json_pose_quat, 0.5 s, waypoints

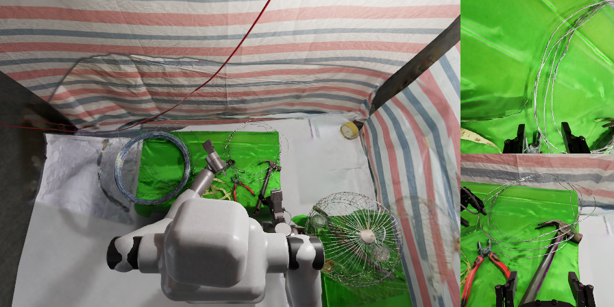R 263 -230 131, 80 13 -58, 14 -99 -2, 70. L 411 -33 62, 24 -25 -94, 50 -79 34, 49. Camera 24 -44 1420, 32 0 -95, 0 -100 0
{"right": {"position": [0.263, -0.230, 0.131], "rotation": [0.043, -0.888, -0.057, -0.454], "gripper": 0.070}, "left": {"position": [0.411, -0.033, 0.062], "rotation": [0.156, 0.944, 0.280, 0.080], "gripper": 0.049}}

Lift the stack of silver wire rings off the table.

{"left": {"position": [0.414, -0.036, 0.064], "rotation": [0.158, 0.944, 0.278, 0.083], "gripper": 0.048}}
